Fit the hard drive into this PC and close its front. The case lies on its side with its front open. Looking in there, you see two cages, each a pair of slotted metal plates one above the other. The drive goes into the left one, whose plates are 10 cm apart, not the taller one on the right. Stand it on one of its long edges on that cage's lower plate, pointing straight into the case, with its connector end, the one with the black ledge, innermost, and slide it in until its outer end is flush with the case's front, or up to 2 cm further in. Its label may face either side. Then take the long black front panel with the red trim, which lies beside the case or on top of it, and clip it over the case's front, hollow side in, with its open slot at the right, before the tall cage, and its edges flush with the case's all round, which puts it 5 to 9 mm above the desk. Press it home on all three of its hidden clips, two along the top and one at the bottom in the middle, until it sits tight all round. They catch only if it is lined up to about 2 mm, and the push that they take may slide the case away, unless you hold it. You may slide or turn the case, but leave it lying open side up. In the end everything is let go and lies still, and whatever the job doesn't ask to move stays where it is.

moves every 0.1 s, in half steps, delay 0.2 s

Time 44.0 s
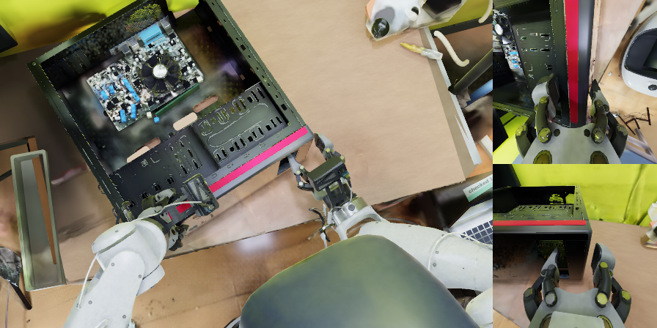C579 R529798319445505583584500555062e625748250 L469792285517590541552528419057e426735186

R503530434487494490460
R479538441485492489460
R464546451483490489469e487512484
R458542459485490489481e482516486
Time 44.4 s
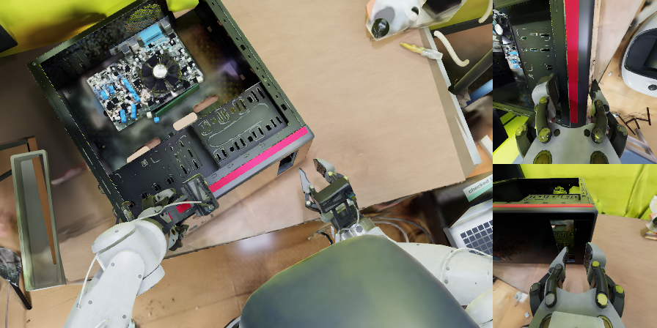C579 R531801307444512582582500557025e629746247 L469792285517590541552528419057e426735186

R461544464483492489500
R455546462483492489500
R450542464485490489500
R467530475490494494500
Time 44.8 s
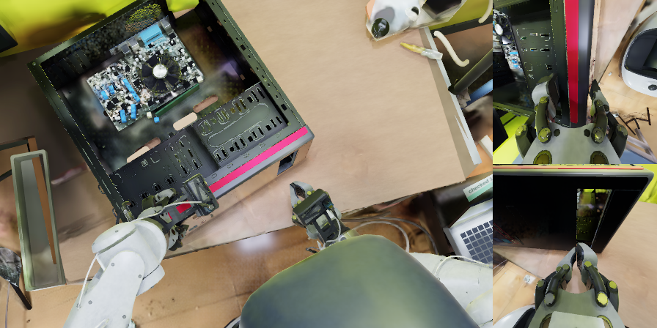C579 R522809299439526575578500563000e626749246 L469792285517590541552528419057e426735186

R465526479492496494500e476516490
R455536473489494491500e465520486
R452534469488494493500
R447528476493496495500
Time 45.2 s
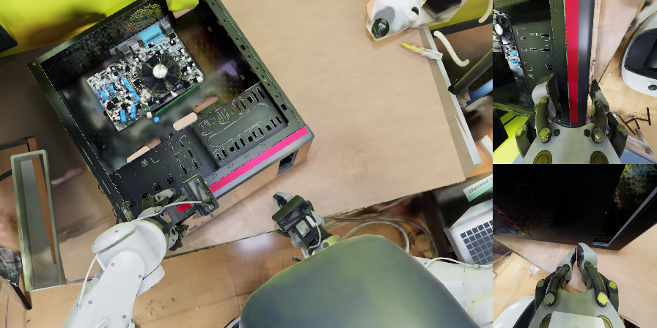C579 R514816294437535570574500567000e620752246 L469792285517590541552528419057e426735186

R442526478495498496500
R453520483
R459514490
R464514494
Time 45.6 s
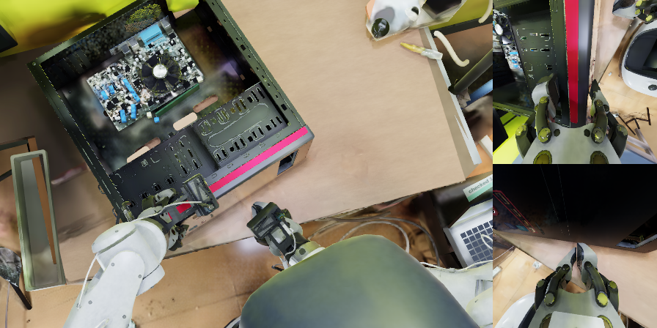C579 R503821290437540566573501569000e611756245 L469792285517590541552528419057e426735186

R466512494e466512482
R474510500e475508483
R483510504
R490508504
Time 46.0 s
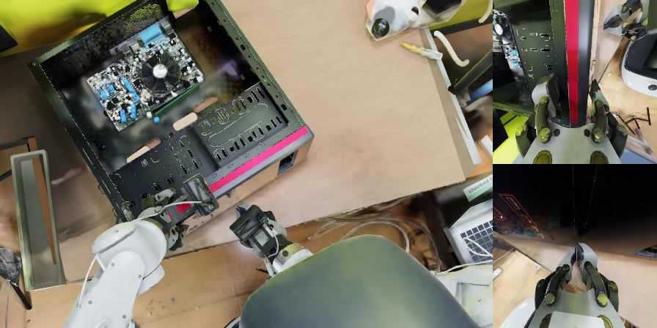C579 R496822289437540566572501569000e604759243 L469792285517590541552528419057e426735186

R492506508
R494506508
R497504507
R496502509
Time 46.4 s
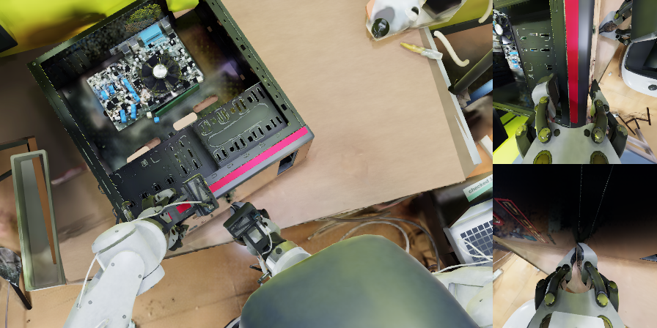C579 R493823290437540566573501569000e601759243 L469792285517590541552528419057e426735186

R495500511
R495500513
R495498513
R497496514
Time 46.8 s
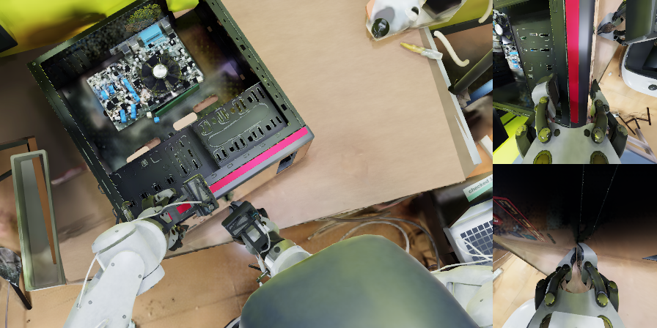C579 R492824291437541566572501569000e601759243 L469792285517590541552528419057e426735186

R498494514
R498494514
R498494514e498502495
R498494514e498502495
R499494513
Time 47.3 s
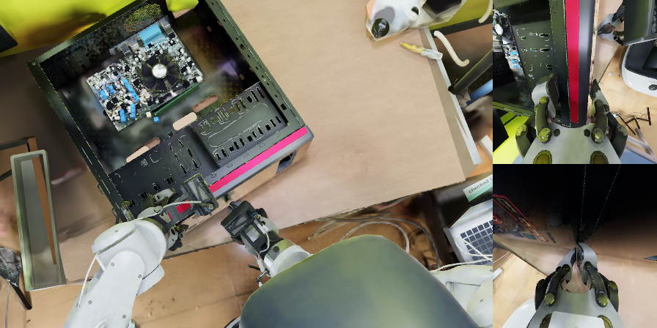C579 R492825291437542565572501569000e600760243 L469792285517590541552528419057e426735186

R499494513
R501494513
R501494513
R501494513
R501494513
R501494513
R501494513
R501494513
R501494513
R503494508 L503500497500500500539
R507494503 L503500497500500500539
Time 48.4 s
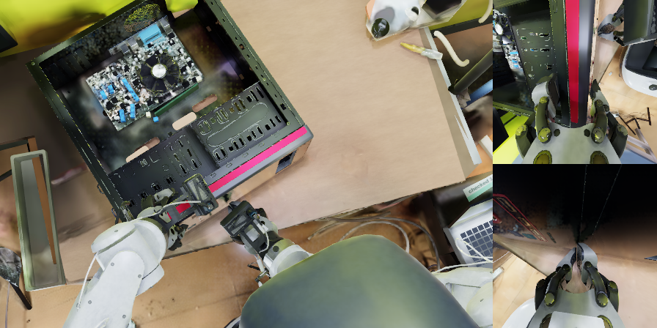C579 R492825291437542565572501569000e600760242 L468792285517590541552528419057e426735186

R518494488 L503500499501500498533
R526496474 L500494504501500498514
R539498462498500499540 L499484502
R548494462498498499540 L500472500
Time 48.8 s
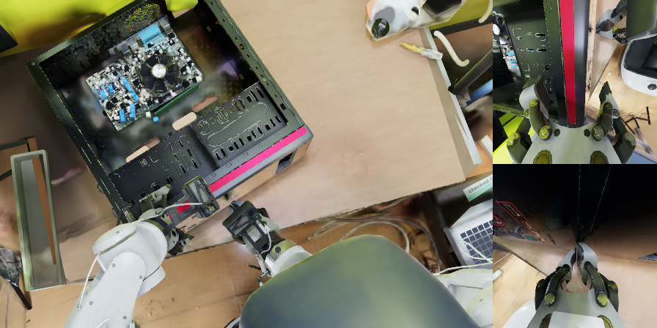C579 R493823290437540566573501569000e602759241 L469793284517590540551527418093e426735185

R559484472498500499540 L504452495
R565476479499500497540e567476480 L506438490
R562474487499500497529e562476480 L498430484
R554480490496500498515 L487434479
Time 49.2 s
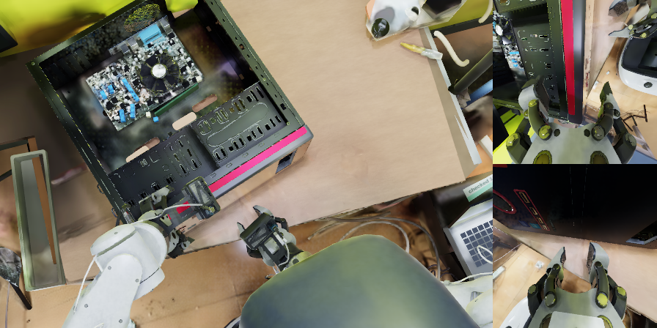C579 R502819285436540566572501569048e611757239 L470787282517590540551526418095e425734185

R540488493 L483452484
R526496494 L483464484
R518500494 L481470483e473462482
R512500496 L480474485e472460484
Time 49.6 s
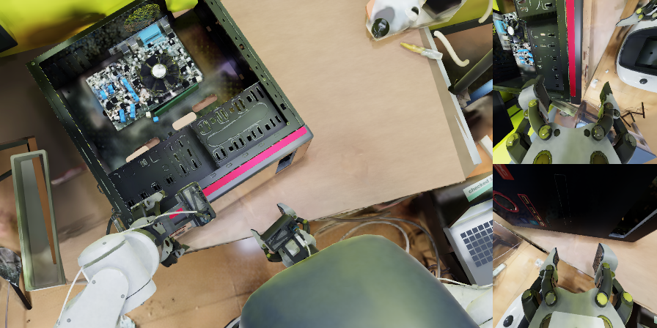C579 R511814283436540566572502569069e620753237 L468776278518590540551526418095e421729182

R510500498e505498483 L484478487
R510502498e503498482 L489482489
R509504495 L492486494
R505504493 L492488494
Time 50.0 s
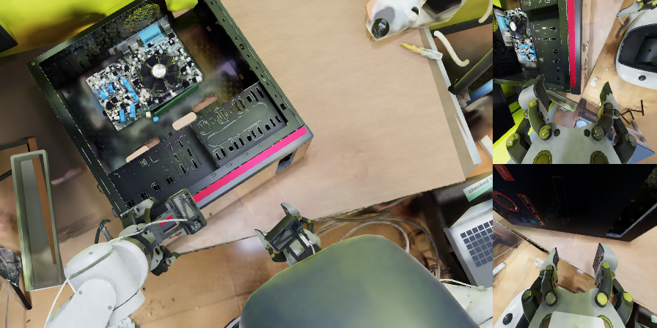C579 R512813283436540566572501569069e622752236 L465771274517590540551526418095e417723179

R504504495 L492488492
R503504497 L492490492e486476492
R503504497 L494490493e486474492
R503506497 L493492495
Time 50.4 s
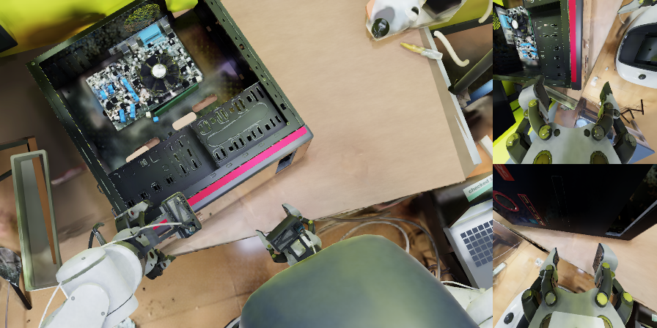C579 R513813283436540566572502569069e622752235 L463769273517590540552527419095e415721177

R503504497 L498494499
R503502499
hold
hold
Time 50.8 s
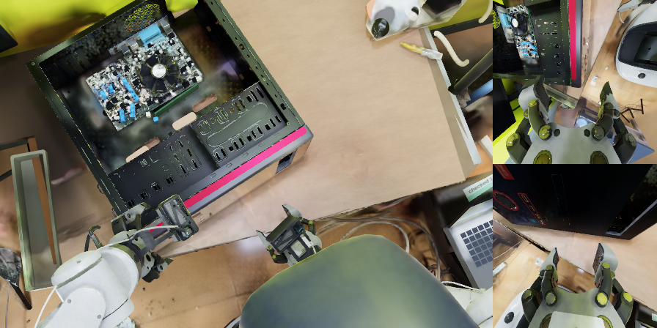C579 R513813283436541566572502569069e623752235 L462768272517590540552527419095e414718176

hold
hold
hold
hold
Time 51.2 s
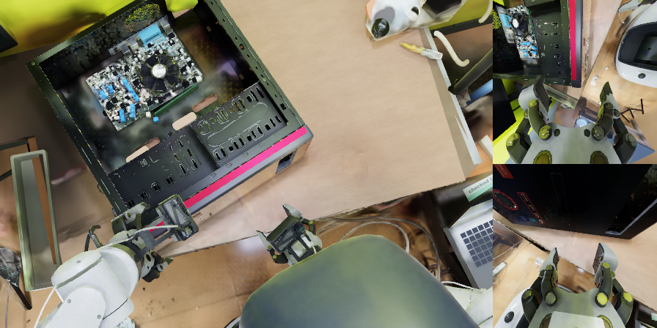C579 R513814283436541565572502569069e623752235 L462768272517590540551527419095e414718176

hold
hold
hold
hold
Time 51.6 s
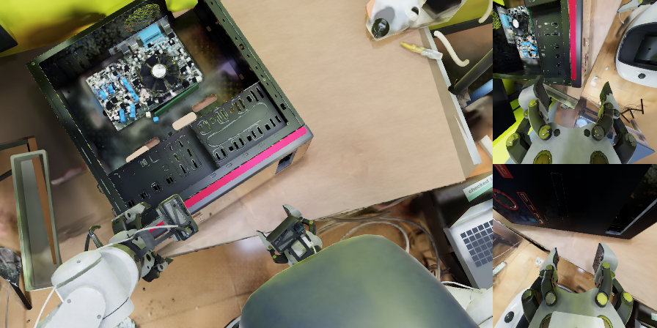C579 R513814283436541565572502569069e623752235 L462768272517590541551527419095e414718176

hold
hold
hold
hold
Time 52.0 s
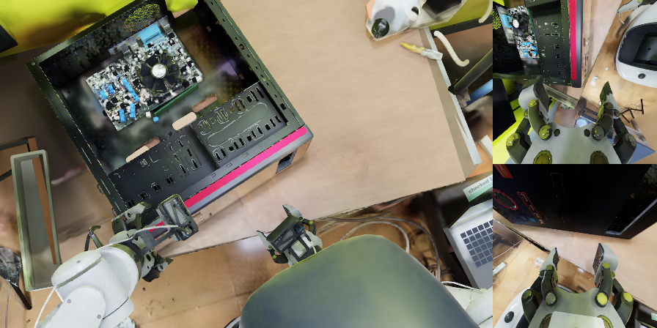C579 R513814283436541565572502569069e623752235 L462768272517590541552527419095e414718176

done
